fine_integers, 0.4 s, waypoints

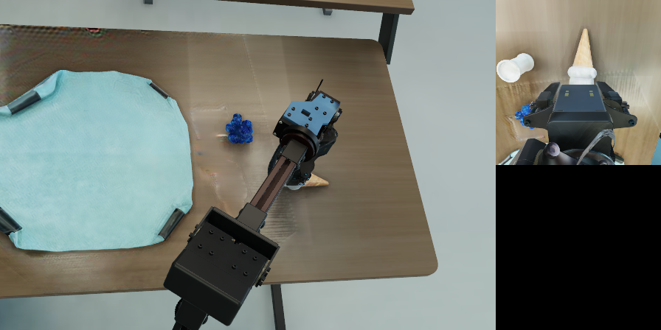R 346 -222 64, 1 -1 -100, -100 -2 -1, 47. Camera -4 -2 743, 44 -19 -88, -7 -98 18
34596,-22232,6396,22403,-21965,261,4714

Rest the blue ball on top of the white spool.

37003,-19969,6924,26620,-16475,2427,4780
